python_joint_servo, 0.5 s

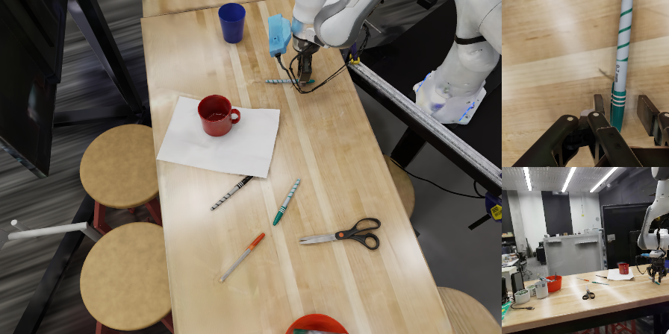R joints -21 3 -30 -153 18 154 155, 261 -313 18, 8 8 -99, -68 -73 -11, 39. Camera 863 129 896, -30 -33 -89, -74 67 0
arm.servo_j([-0.362, 0.046, -0.527, -2.673, 0.311, 2.688, 2.713])
arm.gripper.move(0.039)

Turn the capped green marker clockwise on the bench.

arm.servo_j([-0.385, -0.222, -0.548, -2.624, -0.029, 2.393, 2.700])
arm.gripper.move(0.045)
